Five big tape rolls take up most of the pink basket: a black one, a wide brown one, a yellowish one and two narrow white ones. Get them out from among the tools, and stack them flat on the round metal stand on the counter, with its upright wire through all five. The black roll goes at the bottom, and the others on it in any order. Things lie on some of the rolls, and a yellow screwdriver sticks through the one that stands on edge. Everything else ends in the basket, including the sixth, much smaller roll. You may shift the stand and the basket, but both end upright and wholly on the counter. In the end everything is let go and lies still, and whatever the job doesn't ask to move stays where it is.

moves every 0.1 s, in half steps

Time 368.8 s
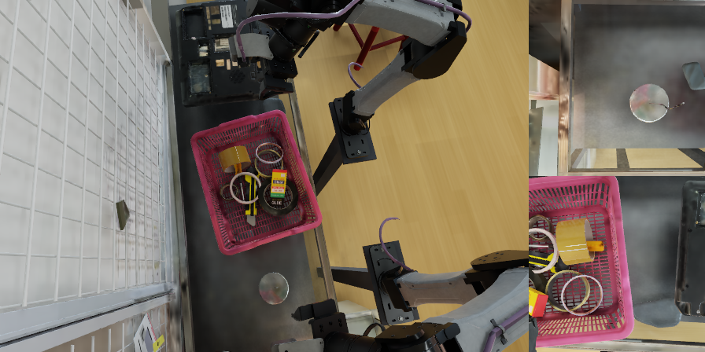C574 R498656350453588493480497598089 L519659218454589493486500599090

R500500514500506500500 L494512523500516502500
R500500528500512500500 L488524549499534504500
R503500561500524500500 L484546589499558504493
R505500584500534500500 L477552618498578510493
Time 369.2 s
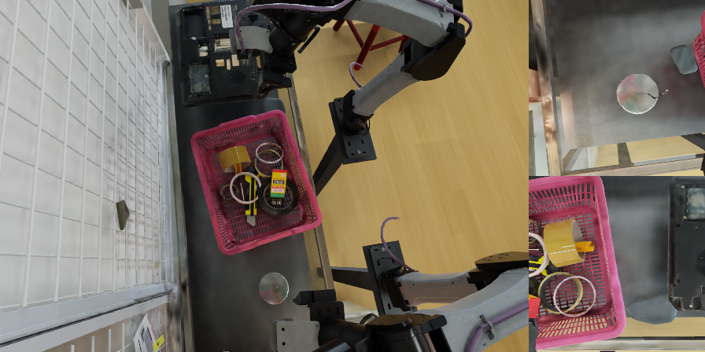C574 R498656356453588497488497599089 L519666226457590502503499600086

R515500608500544500500 L475558636498590512491
R524500617500548500500 L472560641499594516495
R535500623500552500500 L467562643503594519492
R544500620500552500500 L467562645505594519495
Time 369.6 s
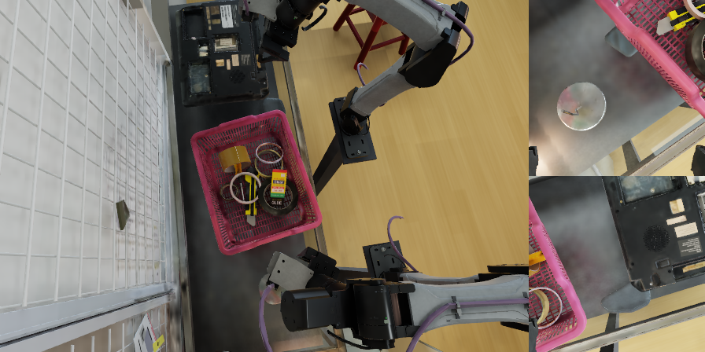C574 R502656377454588511518497598089 L517680248463590522549498587076

R548500607500548500500 L467562647507594521492
R550500593500544500500 L466566651509596520495
R540500567500532500500 L468570651513596520492
R531500547500522500500 L470570651515594521495
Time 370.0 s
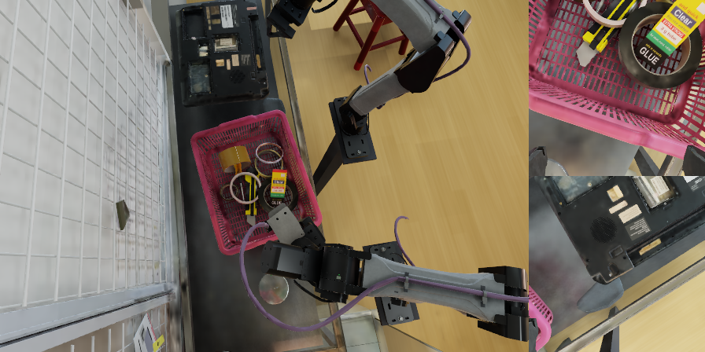C574 R510656392458588522541497591089 L514693270477588540584498554067

R517500523500512500500 L474570650517592521492
R507500509 L479568648519590521495
L483558631520580517494
L484546617520570515500
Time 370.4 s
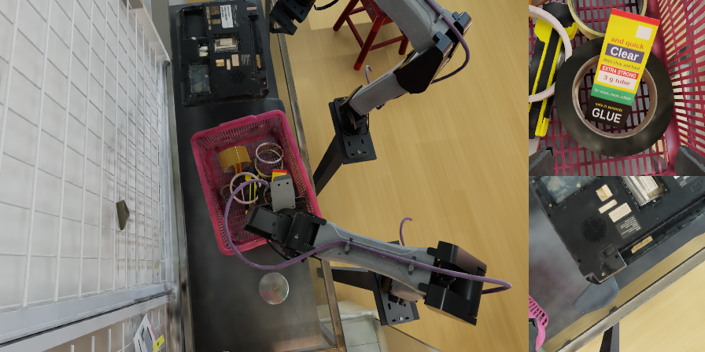C574 R511656394459588523544497590089 L513709291496586551599497514059

L480520590518554515500
L481508572516540513500
L489496545515526510500
L496490528511516506500
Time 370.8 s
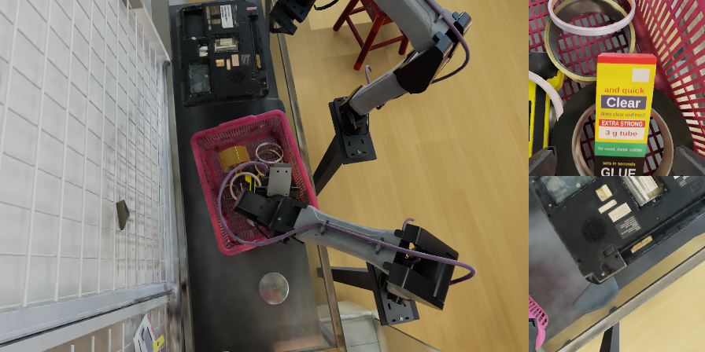C574 R511656394459588523544497590089 L511713300501584555600501495058

L497488518510510504500
L498488516508506501500
L498488516508506501500
L498490514508506501500
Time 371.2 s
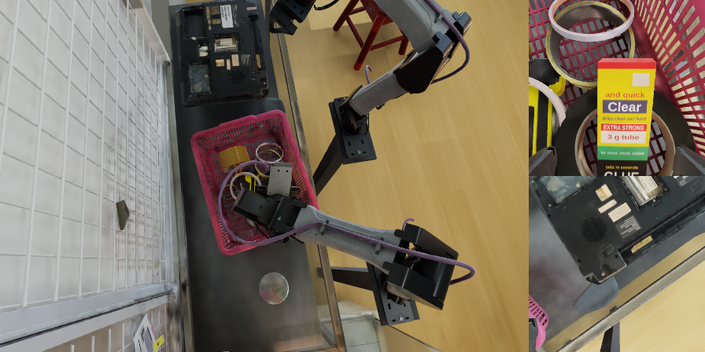C574 R511656394459588523544497590089 L510712301501583556600503494058

L500492512506504501500
L503498509
L501500504
hold
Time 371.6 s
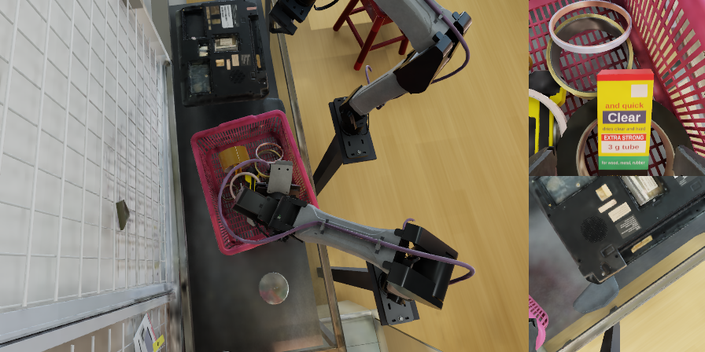C574 R511656394459588523544497590089 L510711302502582558600503492058

hold
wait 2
L493514507506500503500
L487530516511500508500
L494550513509500506500
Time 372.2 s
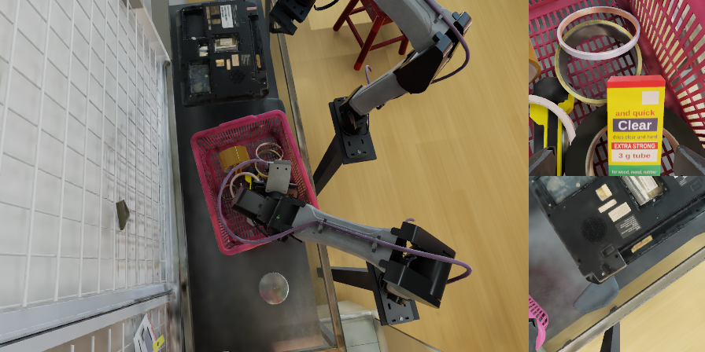C574 R511656394459588523544497590089 L509713304500580560599506492058

L505566505
L510562502
L508552501500500498500
L508544499
